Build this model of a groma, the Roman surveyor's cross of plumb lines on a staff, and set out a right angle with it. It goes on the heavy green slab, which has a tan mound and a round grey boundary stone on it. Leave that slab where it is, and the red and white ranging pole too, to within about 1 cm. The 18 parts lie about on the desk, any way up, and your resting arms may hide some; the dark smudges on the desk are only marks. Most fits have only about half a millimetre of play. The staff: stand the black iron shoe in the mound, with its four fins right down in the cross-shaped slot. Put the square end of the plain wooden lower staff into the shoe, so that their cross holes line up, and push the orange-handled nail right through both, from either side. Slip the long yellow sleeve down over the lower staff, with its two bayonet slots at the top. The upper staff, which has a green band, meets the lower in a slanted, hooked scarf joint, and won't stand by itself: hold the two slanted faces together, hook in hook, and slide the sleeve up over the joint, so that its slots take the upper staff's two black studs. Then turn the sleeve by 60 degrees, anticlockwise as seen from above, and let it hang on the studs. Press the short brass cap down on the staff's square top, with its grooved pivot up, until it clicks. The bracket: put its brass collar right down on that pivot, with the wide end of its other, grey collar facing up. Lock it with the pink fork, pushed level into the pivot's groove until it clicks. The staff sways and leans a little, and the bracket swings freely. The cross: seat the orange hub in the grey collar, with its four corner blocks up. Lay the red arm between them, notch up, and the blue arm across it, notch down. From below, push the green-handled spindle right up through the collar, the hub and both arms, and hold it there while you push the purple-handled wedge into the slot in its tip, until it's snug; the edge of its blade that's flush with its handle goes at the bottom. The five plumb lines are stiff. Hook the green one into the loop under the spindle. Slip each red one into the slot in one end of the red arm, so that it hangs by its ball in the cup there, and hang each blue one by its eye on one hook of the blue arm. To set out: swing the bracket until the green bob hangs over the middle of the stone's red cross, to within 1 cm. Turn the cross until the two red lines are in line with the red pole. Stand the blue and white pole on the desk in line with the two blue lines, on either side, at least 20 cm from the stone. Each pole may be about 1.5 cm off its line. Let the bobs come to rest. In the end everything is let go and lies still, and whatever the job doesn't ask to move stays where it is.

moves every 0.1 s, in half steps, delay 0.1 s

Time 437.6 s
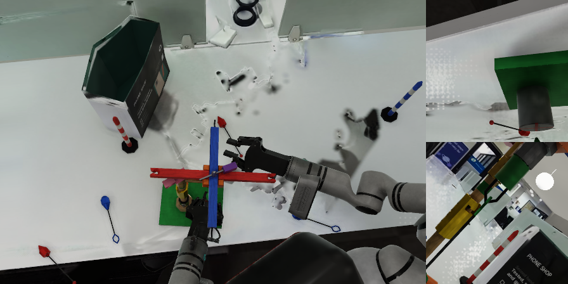C570 R511714325407507535520429568026e615664284 L501733301520549585403500523020e454673193

L501502498500500500513
L501494503
L500494504
L502492505
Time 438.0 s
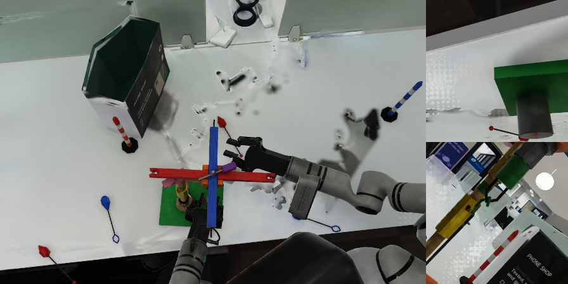C570 R511714325407507535520429568026e615664284 L501734300520550584403500523033e454673192

L502492505
L502490505
L502490505
L502492505
L502490505
L502490505
L502492505
L502490505
L502490505
L499482487
L494472470
L489472462
L486472463
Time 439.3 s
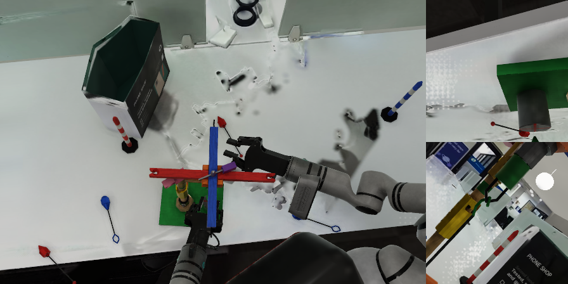C570 R511714325407507535520429568026e615664284 L501731296520550584403500523034e452672189

R509504493514494492508 L493482478
R519510484527486485508 L498492495
R528514483531484482505 L501492503e511504487
R528514483530484484500 L501490503e512506485
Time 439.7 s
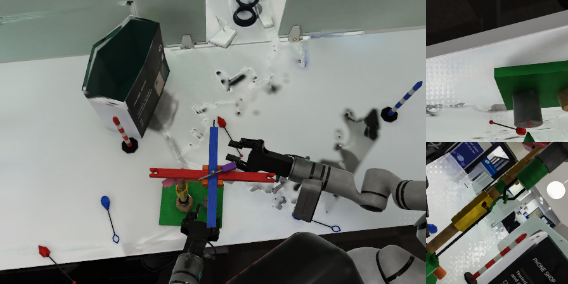C570 R513715323405509530511420559033e616663285 L499730291520550584403499523034e450670185

R526514482530484484500 L503490503
R526514482531484482500 L504488506
R526512482531484482500 L504488506
R526514482528484483500 L504490506
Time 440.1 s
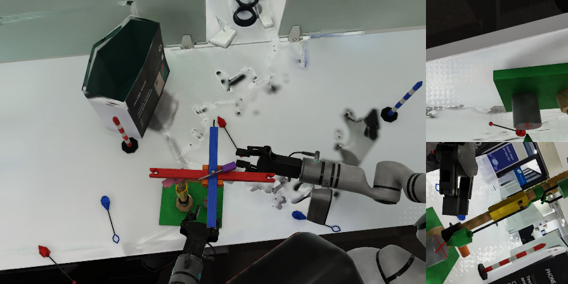C570 R518717319403515521495408540034e619659286 L499730291520550584403500523034e451670183

R528516483528484483500 L504490506
R528516483531484482500e520482493 L502490505
R528516483531484482500e521482489 L502490505
R528516483531486482500 L502490505e510504491
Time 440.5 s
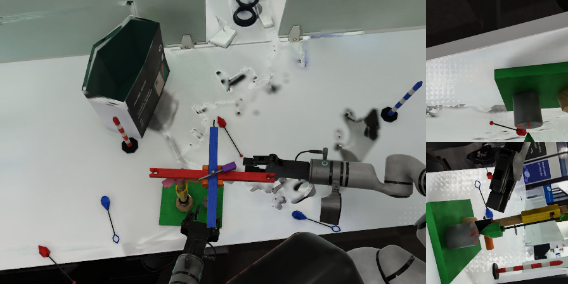C570 R522720316403522515481404520034e622656287 L499730291520550584403500523034e451671183

R528514483531486482500 L502490505e512504490
R530514484530484484500 L503490503
R529514485528484483500 L502490505
R527514485529486481500 L502490505
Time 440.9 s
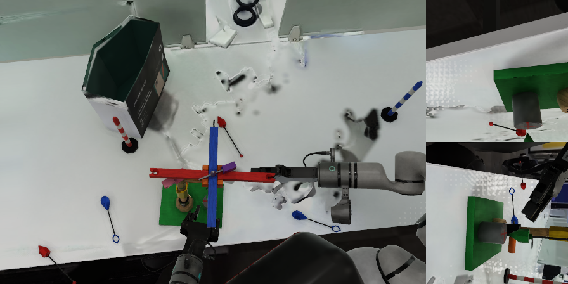C570 R528723311406532509467406492034e626651285 L499730291520550584403499523034e453671181

R529512485531486482500 L502490505
R531514486531486482500 L502490505
R529514485531486482500 L502490505
R529514485530484484500 L502490505
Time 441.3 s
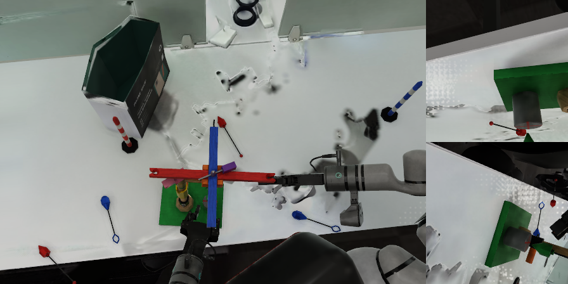C570 R533725308409542507458415467034e630646284 L499730291520550584403500523034e453671181

R529516485530484484500 L502490505
R529514485531486482500e519484473 L502492505
R528512483529486481500e518484468 L501494503
R530516484531486482500 L501496503e509504493
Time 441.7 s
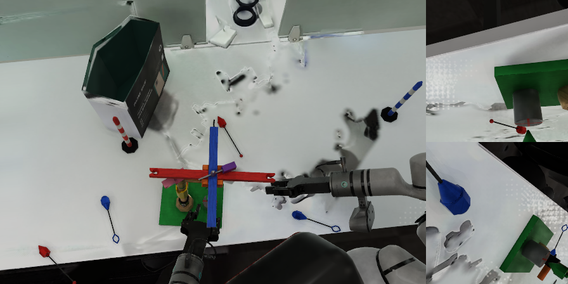C570 R538728304414551507454431444034e633643280 L499729291520550584403500523034e453671181

R529516485531486482500 Le509504493
R530514484528486483500
R529512485530484484500
R529514485531486482500
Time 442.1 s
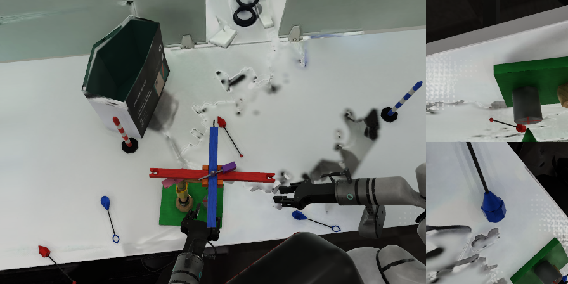C570 R543731301420560510455452425034e636640274 L499729292520549585403499523034e454672181

R527512485531486482500
R528512483530486484500
R518508492517492489500
R514506492512494490500
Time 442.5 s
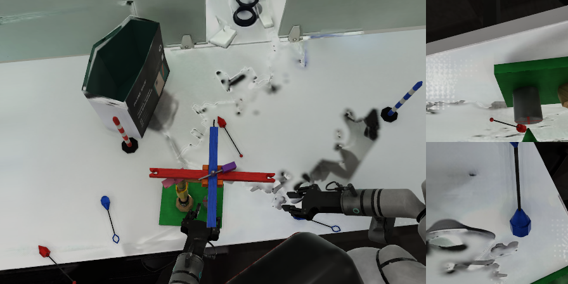C570 R548733298426566514459473413034e638638268 L499729292520549585403499523034e454672181

R515506489519490490500
R519510488517492489500e503498465
R510506495508498495500
R506502496510496495500
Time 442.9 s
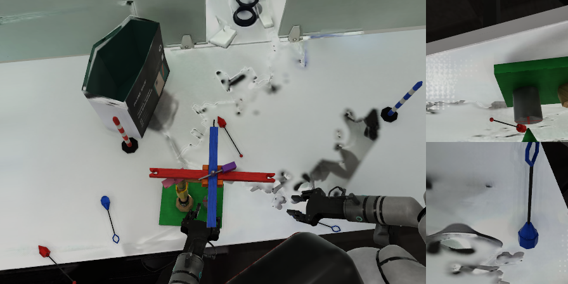C570 R551735296430569518463486408034e639637263 L499729292520549585403499523034e454672181

R511504493513494494500
R511504493514494492500
R511504493514494492500 Le509504493
R509504493510494495500 Le509504493
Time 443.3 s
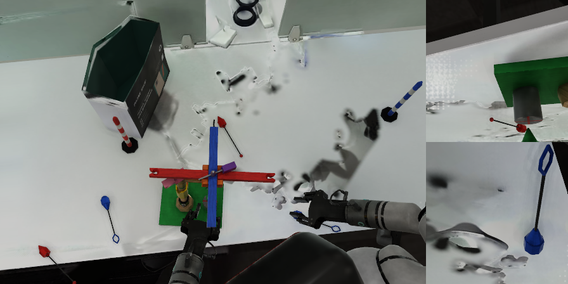C570 R553735295432570521467497406034e639637259 L499729292520549585403499524034e454672180

R505502498
hold
hold
hold
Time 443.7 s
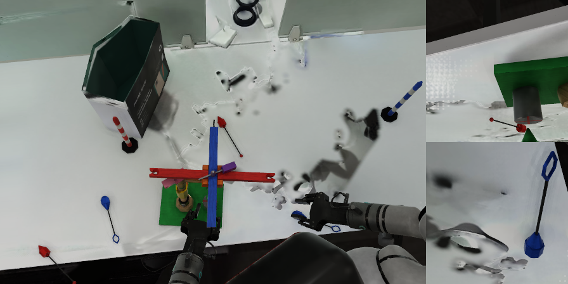C570 R553736294433571522469500405034e638638256 L499729292520549585403499523034e455672180

R517524496503502497500
R531544492505504498500
R530546490503506499500
R514528492
R499524497
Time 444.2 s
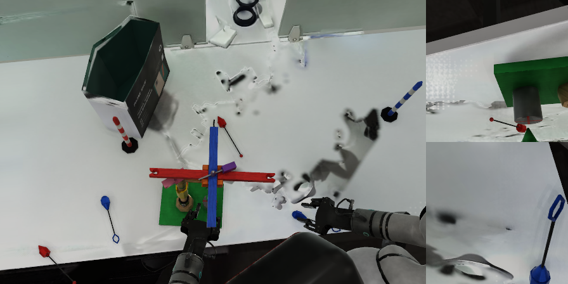C570 R559743293434571526467504406034e636643249 L499729292520549585403500523034e455672180

R495524502
R490522505503500499500
R490518505
R493516502
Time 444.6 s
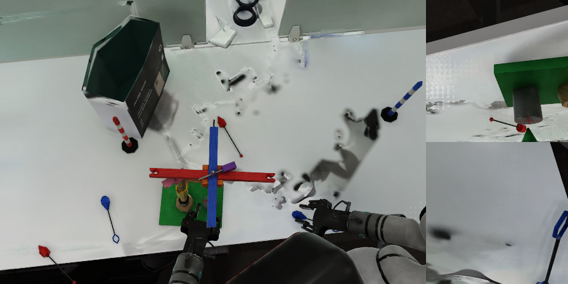C570 R558748293435571526467505406034e634647248 L499729292520549585403500523034e455672180

R496514500
R493510502500500500494
R488510504502500501494
R490510503e491514496
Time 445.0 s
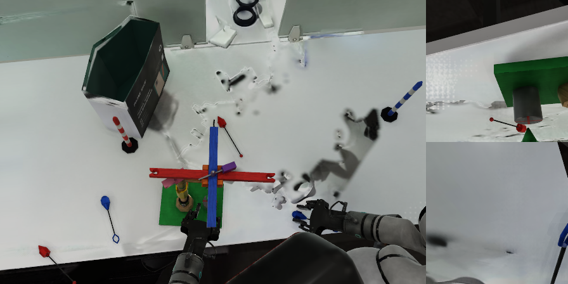C570 R557750294435571527466505406032e632649248 L499729292520549585403500523034e455672180

R493504502499500502471
R497500501500500500471
R499500502500500500480
R500500500500500500480
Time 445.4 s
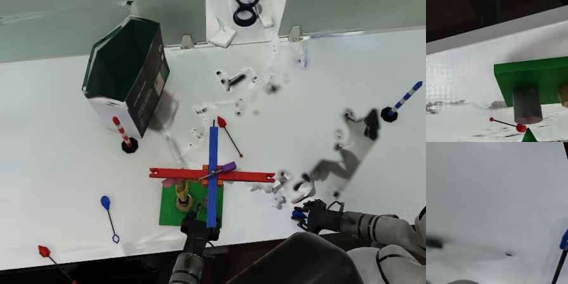C570 R556751294435571527466505406021e632650248 L499729292520549585403500523034e455672180

R500500500500500500480
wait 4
R500460500
R499420502
R510424530496512500490
R520442559492524503490
